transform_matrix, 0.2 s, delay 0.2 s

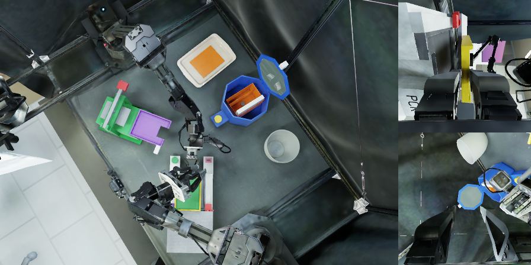R -29 -138 280, 93 -12 -36, -22 59 -78, 39. L -67 -135 133, -57 -81 -11, -6 -9 99, 9. Camera -63 -163 1283, 10 12 -99, 83 -56 1
right matrix: -0.307 -0.222 0.926 -0.029 -0.799 0.588 -0.124 -0.138 -0.517 -0.778 -0.358 0.280; gripper: 0.039
left matrix: 0.819 -0.062 -0.571 -0.067 -0.574 -0.087 -0.814 -0.135 0.001 0.994 -0.107 0.133; gripper: 0.009

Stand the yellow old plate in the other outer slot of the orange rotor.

right matrix: -0.306 -0.222 0.926 -0.029 -0.799 0.588 -0.123 -0.138 -0.517 -0.777 -0.358 0.280; gripper: 0.040
left matrix: 0.825 -0.057 -0.563 -0.063 -0.565 -0.076 -0.821 -0.134 0.004 0.995 -0.095 0.143; gripper: 0.000
